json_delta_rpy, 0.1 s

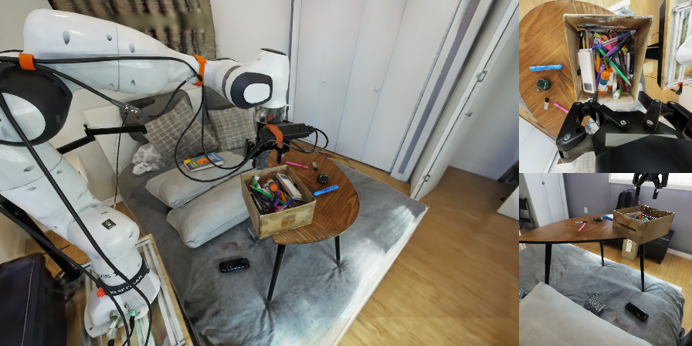R 507 -52 176, 0 6 -100, -96 27 2, 84. Camera 135 -536 575, 47 66 -58, 81 -58 0

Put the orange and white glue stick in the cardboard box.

{"arm": {"position": {"x": 0.0, "y": 0.0, "z": -0.4}, "rotation": {"roll": 0.0, "pitch": 0.2, "yaw": 0.0}}}
